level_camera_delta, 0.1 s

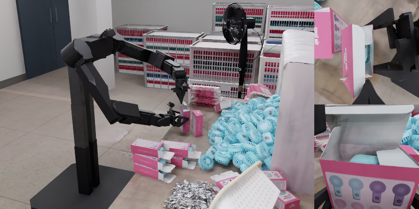R 163 756 1857, 93 1 38, 38 1 -93, 78. L 146 676 1895, 7 95 -32, -98 1 -20, 0. Camera 866, 0 34 94, 100 0 0

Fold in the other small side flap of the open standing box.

R500500500500500500497 L510487495498500499500
